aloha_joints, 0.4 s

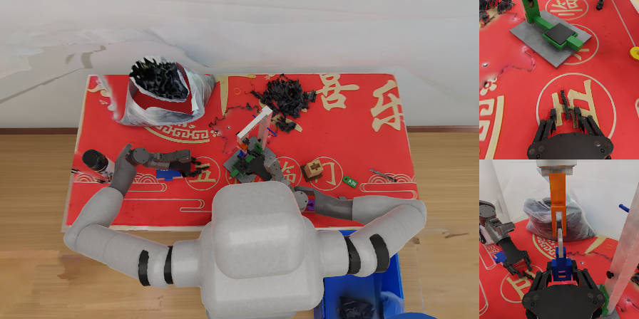R joints 29 51 -88 -115 36 -16 -34, 362 13 169, 74 67 -9, 67 -74 1, 32. L joints -34 57 62 -75 -28 -11 -61, 368 196 15, 0 -77 -63, -100 0 1, 32. Camera 0 44 1200, 32 -1 -95, -5 -100 0
[-0.585, 0.988, 1.083, -1.317, -0.494, -0.185, -1.062, 0.44, 0.509, 0.884, -1.542, -2.005, 0.631, -0.282, -0.585, 0.44]

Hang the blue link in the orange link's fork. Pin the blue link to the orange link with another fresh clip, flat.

[-0.584, 0.991, 1.085, -1.324, -0.492, -0.179, -1.056, 0.00, 0.509, 0.884, -1.542, -2.005, 0.631, -0.282, -0.585, 0.00]
